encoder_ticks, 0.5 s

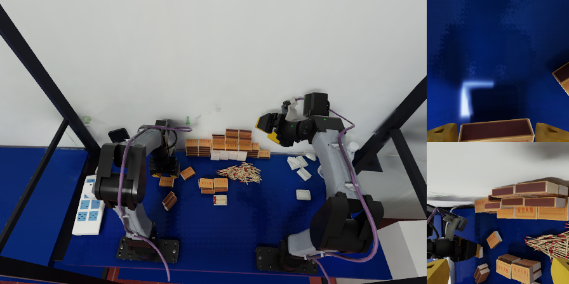R joints -2 85 78 -51 -42 20, 357 -131 250, 42 65 -63, 2 -70 -71, 67. L joints -1 100 60 -55 5 0, 269 212 37, -9 -9 -99, 0 -100 9, 49. Camera -133 26 881, 56 2 -83, 7 -100 3
2028,3020,2938,1471,1573,2279,67,2039,3184,2731,1417,2104,2046,49

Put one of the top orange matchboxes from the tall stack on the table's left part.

2028,3020,2938,1471,1573,2279,66,2041,3207,2713,1443,2109,2050,46
